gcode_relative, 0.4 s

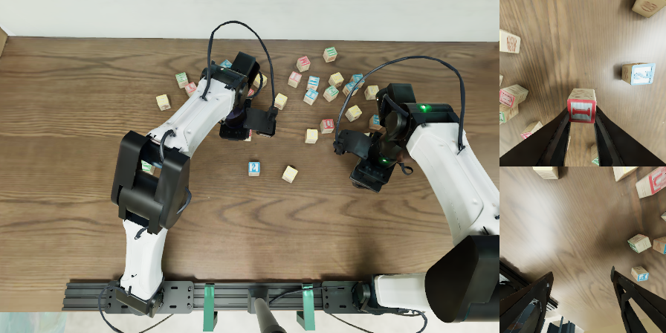R 283 -248 123, -1 0 -100, 87 -49 -1, 79. L 408 44 64, 6 -14 -99, -99 13 -8, 31. Camera 63 34 787, 32 -2 -95, 0 -100 2

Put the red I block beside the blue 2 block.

T1 G91 G1 X0.0 Y0.0 Z0.0 A0.0 B0.0 C0.0 S80.1
T2 G91 G1 X-43.8 Y9.9 Z-4.8 A0.8 B2.8 C2.9 S0.0
